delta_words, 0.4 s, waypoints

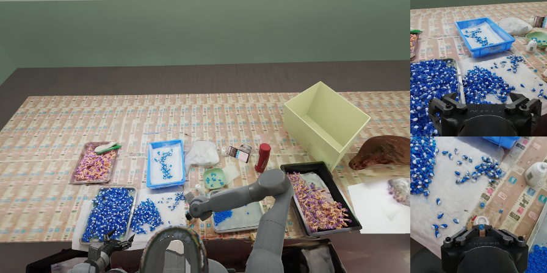R -82 1226 487, -18 95 25, 80 0 60, 10. L -402 1139 372, 21 59 78, 97 -2 -25, 102. Camera 1297, 0 75 66, 100 0 0

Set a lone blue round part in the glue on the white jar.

R left 4 down 2 away 2 cw 1 close 6
